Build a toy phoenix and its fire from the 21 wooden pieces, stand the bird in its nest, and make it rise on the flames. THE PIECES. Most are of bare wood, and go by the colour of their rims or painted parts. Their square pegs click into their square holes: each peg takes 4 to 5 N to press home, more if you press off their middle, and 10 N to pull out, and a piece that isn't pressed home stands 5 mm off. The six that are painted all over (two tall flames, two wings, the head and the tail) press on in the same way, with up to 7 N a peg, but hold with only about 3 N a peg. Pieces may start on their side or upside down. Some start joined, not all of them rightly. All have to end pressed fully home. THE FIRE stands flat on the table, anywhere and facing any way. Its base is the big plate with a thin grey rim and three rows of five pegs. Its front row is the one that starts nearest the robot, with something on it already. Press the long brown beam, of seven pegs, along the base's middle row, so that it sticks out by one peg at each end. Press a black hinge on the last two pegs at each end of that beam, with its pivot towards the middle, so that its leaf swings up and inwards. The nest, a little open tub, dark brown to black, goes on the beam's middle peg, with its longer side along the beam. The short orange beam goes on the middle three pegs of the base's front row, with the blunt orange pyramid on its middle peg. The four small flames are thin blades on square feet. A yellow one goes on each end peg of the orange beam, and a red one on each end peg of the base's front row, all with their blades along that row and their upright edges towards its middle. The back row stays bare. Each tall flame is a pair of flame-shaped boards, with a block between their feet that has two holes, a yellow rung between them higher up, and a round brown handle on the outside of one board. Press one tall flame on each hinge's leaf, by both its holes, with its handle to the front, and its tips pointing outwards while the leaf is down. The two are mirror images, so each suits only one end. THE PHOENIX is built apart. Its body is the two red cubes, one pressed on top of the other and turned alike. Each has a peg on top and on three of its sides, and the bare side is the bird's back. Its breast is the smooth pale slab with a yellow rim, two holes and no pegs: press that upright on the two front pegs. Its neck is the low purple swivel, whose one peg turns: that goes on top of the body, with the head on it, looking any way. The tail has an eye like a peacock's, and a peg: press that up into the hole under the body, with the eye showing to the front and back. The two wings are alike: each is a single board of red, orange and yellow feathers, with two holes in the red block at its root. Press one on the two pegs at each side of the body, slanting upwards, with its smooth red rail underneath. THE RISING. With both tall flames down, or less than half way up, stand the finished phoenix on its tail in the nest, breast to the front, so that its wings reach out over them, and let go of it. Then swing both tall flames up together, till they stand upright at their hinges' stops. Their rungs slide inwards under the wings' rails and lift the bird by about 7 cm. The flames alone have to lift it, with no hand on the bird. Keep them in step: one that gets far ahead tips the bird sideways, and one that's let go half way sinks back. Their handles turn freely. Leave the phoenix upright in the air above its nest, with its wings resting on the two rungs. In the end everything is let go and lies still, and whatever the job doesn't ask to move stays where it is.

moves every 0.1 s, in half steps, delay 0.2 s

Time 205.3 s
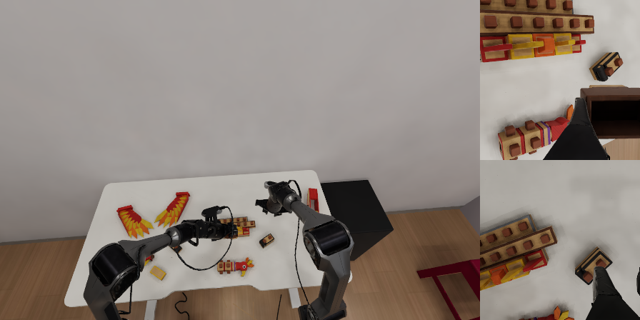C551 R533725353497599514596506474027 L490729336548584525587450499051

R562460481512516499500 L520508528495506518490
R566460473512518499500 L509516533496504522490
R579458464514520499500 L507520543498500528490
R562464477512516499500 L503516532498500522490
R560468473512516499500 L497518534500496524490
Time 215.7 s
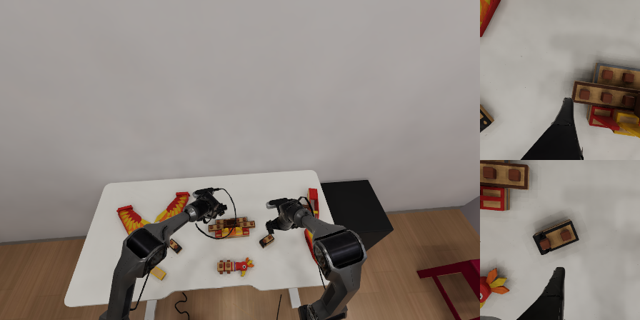C551 R540735340499599512597498523083 L462736358492596525597501526068

R472528500496480500500 L447450516508488495500
R474532500496480500500 L445450514508486495500
R470536498496478500500 L437450509508486495500
R466544497494472500500 L425448508508482495500
R474534498496480500500 L445454512508486495500
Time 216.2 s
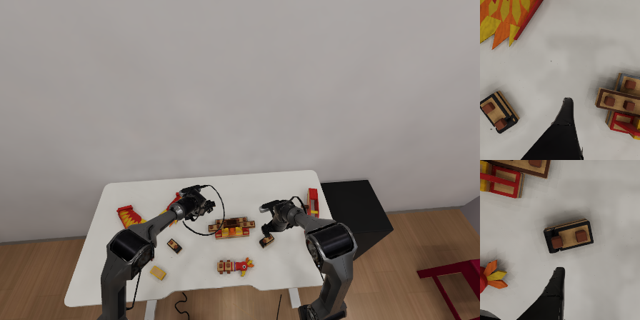C551 R535741340499600508592498538083 L450731357490596525594501534068

R476538498494482500500 L443456506510486495500
R474546496492482499500 L438456499510486495500
R472556494490478497500 L424452496510482495500
R478542494492484499500 L444456504510486495500
R486538497496490500500 L442458499510486497500
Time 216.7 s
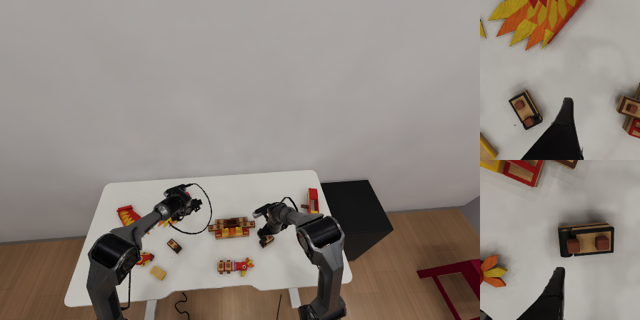C551 R530749339500600502586499552083 L436726355488596526590499544068

R492536499 L436458493510484497500
R492542499498498502500 L425456488510482497500
R494532500 L444462496508486497500
R496518498 L444462492510486497500
R496508500 L439462483510484497500
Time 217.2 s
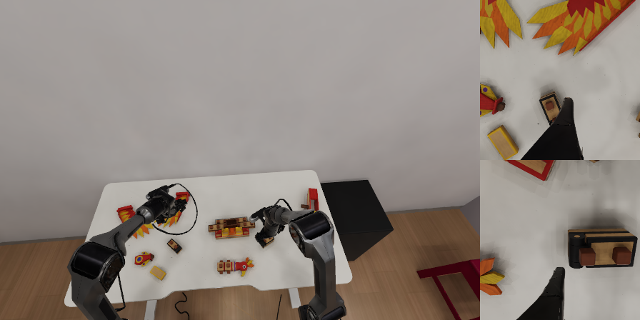C551 R529756339501600499583499555083 L423722351486596526585498553068

R496506500 L428462474510482497500
R496506500 L445466488510486497500
R496506500 L447468484510486499500
R496504500 L442466475510484499500
R498504498 L430466466510480499500
